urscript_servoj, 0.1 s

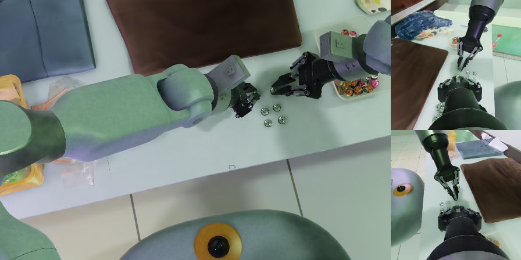R joints -2 31 -65 86 39 -12 -41, 472 -190 10, 13 56 -82, 97 -23 0, 14. L joints -18 -74 91 -85 -85 22 -1, 472 -147 12, 17 -54 -82, -96 -29 -1, 14. Camera 96 66 1229, 26 -6 -96, -22 -97 0
servoj([-0.0318, 0.5373, -1.1292, 1.4923, 0.6745, -0.2126, -0.7115]) # right
rq_move(219) # right
servoj([-0.3089, -1.2986, 1.5841, -1.4894, -1.4788, 0.3782, -0.0193]) # left
rq_move(219) # left

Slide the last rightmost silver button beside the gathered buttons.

servoj([-0.0412, 0.5148, -1.1333, 1.5299, 0.6739, -0.2168, -0.6919]) # right
rq_move(237) # right
servoj([-0.2951, -1.2872, 1.5732, -1.5230, -1.4756, 0.3900, -0.0469]) # left
rq_move(255) # left
